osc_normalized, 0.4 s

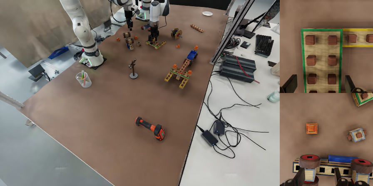R 113 -72 153, 0 0 -100, 80 -60 0, 54. L 367 -12 39, 6 -1 -100, 22 98 0, 80. Camera 821 -1087 765, -29 48 -83, 87 49 -2

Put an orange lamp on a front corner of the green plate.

[0.000, 0.000, 0.000, 0.000, 0.000, 0.000, -0.22, 0.018, 0.208, 0.179, -0.012, 0.013, 0.207, -0.80]
